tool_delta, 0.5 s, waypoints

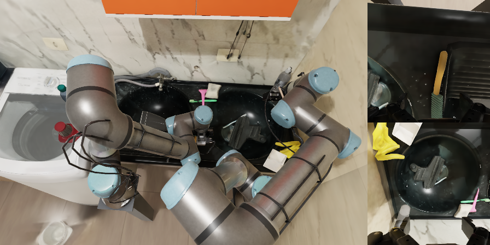R 400 690 526, 2 89 45, -100 0 6, 87. L 83 977 500, -1 98 19, -100 -1 1, 88. Camera 1039, 0 86 51, 100 -1 0

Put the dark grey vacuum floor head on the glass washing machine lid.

L435344519501537444500
